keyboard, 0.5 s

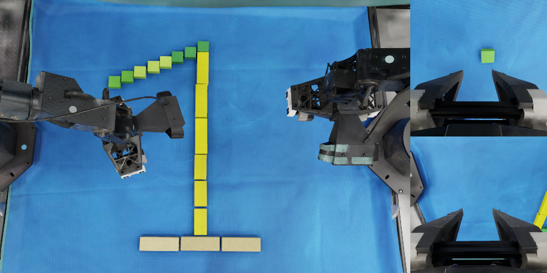R 229 636 198, 1 100 0, -100 1 1, 47. L -146 726 154, -1 100 0, 32 0 -95, 47. Camera 801, 2 97 23, 100 -2 0

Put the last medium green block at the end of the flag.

L> d4 f16 s9 q1
